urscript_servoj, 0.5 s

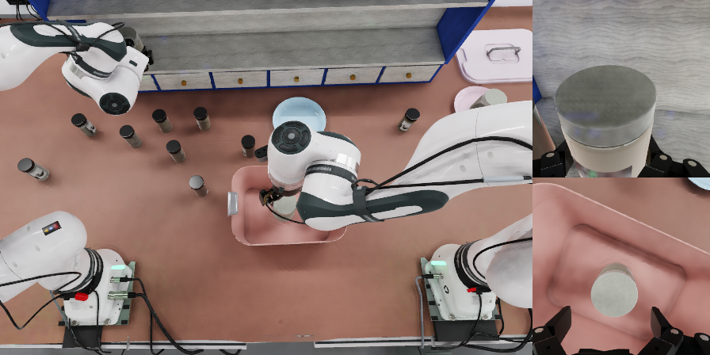R joints 40 8 30 -128 -6 134 49, 185 -25 162, 0 -1 -100, 42 -91 1, 86. L joints 34 27 -44 -126 143 141 -140, 687 455 164, 88 14 -45, 16 -99 0, 71. Camera -88 27 1045, 35 0 -94, -1 -100 -1
servoj([0.7034, 0.1361, 0.5158, -2.2295, -0.0993, 2.3370, 0.8542]) # right
rq_move(9) # right
servoj([0.5962, 0.4630, -0.7621, -2.1940, 2.5042, 2.4691, -2.4440]) # left
rq_move(52) # left

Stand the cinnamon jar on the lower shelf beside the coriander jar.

servoj([0.7078, 0.1976, 0.5087, -2.2425, -0.1489, 2.3997, 0.8885]) # right
rq_move(8) # right
servoj([0.5959, 0.4610, -0.7636, -2.1942, 2.5006, 2.4700, -2.4423]) # left
rq_move(10) # left
